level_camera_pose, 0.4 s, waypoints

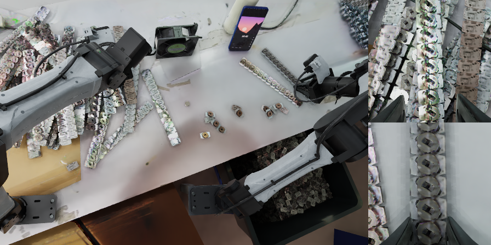R 513 740 301, -35 87 34, 72 1 70, 30. L -104 672 289, -19 87 46, 94 2 35, 46. Camera 756, 15 97 21, 99 -16 0
R628685325465587534572501570030 L474668322481587546594502535046

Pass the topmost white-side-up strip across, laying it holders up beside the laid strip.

R629685325466588534572501570000
